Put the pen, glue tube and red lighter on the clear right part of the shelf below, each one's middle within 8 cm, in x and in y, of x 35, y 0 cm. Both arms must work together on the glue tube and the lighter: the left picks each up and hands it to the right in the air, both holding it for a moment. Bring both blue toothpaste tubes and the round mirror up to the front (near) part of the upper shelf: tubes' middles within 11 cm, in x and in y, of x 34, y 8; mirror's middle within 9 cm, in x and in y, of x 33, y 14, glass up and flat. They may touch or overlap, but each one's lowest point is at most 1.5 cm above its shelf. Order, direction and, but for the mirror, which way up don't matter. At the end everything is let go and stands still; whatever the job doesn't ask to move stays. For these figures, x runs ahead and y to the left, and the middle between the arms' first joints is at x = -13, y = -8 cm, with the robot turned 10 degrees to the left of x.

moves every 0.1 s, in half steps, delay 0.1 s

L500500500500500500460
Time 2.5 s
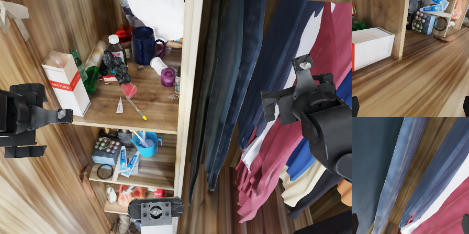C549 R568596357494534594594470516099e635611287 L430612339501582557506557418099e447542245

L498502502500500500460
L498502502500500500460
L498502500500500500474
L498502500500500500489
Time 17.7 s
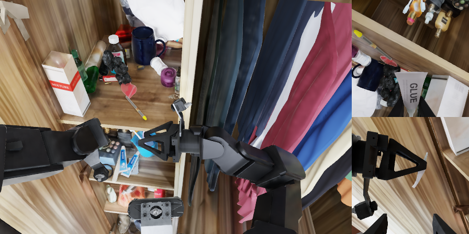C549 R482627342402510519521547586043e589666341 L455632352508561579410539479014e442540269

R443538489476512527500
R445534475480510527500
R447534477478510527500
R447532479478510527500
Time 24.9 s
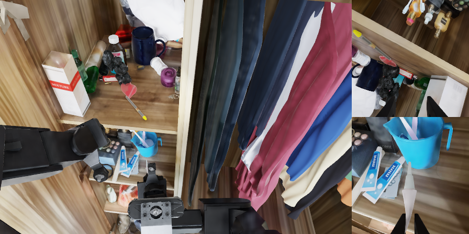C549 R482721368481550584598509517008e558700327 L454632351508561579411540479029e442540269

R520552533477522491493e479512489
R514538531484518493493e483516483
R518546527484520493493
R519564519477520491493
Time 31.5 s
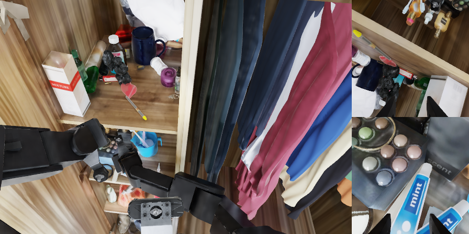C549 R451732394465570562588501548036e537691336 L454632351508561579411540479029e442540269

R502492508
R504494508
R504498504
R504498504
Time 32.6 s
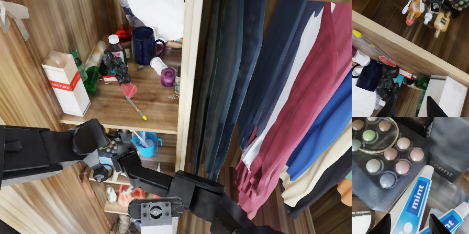C549 R450731394465570563587500549036e537690337 L454633352507562578410537479029e442541271

L517506555487506511500e501506550
L522504571485506515500e502508566
L527502580481506517500e504512574
L535498588479504513500e505516580
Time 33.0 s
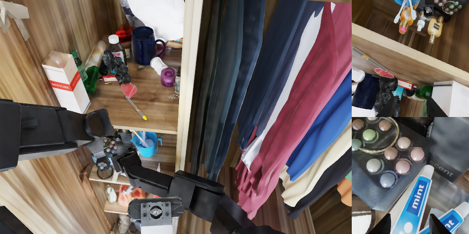C549 R450731394465570563587500549036e537690337 L456635362502574568406523477029e442542280

L541496591479500511500e505522586
L543494589478496507500e503528590
L549494581476494501500e503534590
L548494573476488497500e503538588
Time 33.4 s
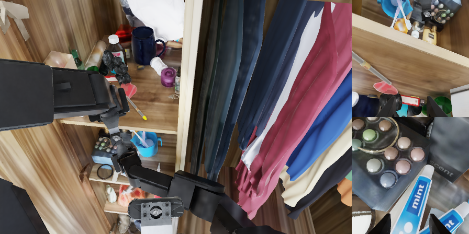C549 R450731394465570563587500549036e537690337 L462636375494586550405511470029e442547296

L549496561474482492500e503542586
L549498551473480488500e501546582
L546498543473480484500e502546576
L542498533475478483500e502544566
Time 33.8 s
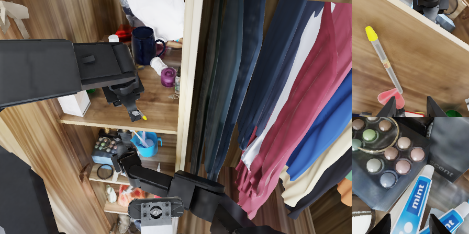C549 R450731394465570563587500549036e537690337 L470636382493596528411507455029e441555311

L535500524477478485500e503542556
L531502516479482485500e501536546
L523502513485488487500e502530536
L515502511490492491500e503518522
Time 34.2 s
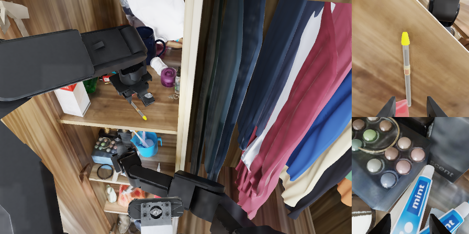C549 R450731394465570563587500549036e537690337 L475635384499599513418507443029e441560320

L510504507496496496500e503510512
L506506504
L506508500
L504508502
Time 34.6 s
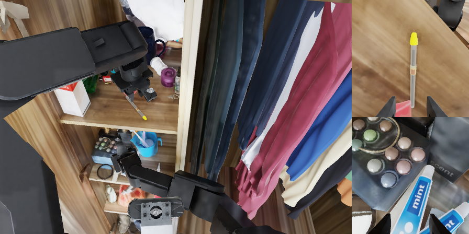C549 R450731394465570563587500549036e537690337 L476635385502599511420508441029e441562322

L504508502
L504506502
L502504500
hold
hold
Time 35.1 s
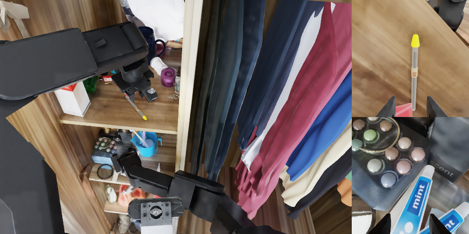C549 R450731394465570563587500549036e537690337 L476636385502599510420507441029e441565324

hold
L500528500490502499500e499518520
L500578500474502496500e495554554
L500600500468502494500e494568566
L500564498482500497500e498542538
L500510500
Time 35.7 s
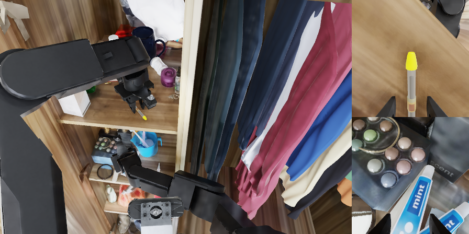C549 R450731394465570563587500549036e537690337 L476649385504600495419501441029e441571331

hold
hold
hold
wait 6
L498500500498500500495
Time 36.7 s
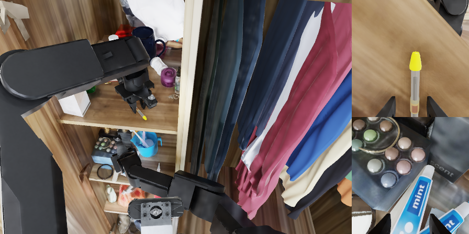C549 R450731394465570563587500549036e537690337 L477649385505600495419501441029e441572331

L498500500498500500495
L498500504502500502493
L500498504502502500493
L502498504500500500493
